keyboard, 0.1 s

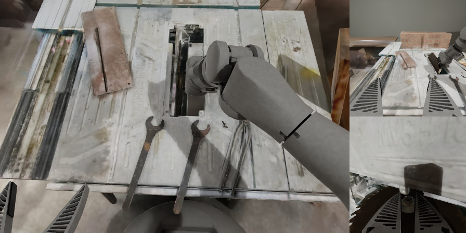R 32 591 375, -21 87 45, -5 45 -89, 34. L -227 385 24, 2 39 92, 100 1 -3, 119. Camera 551, -1 92 39, 100 1 0

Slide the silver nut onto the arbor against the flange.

R> d1 r4 s3
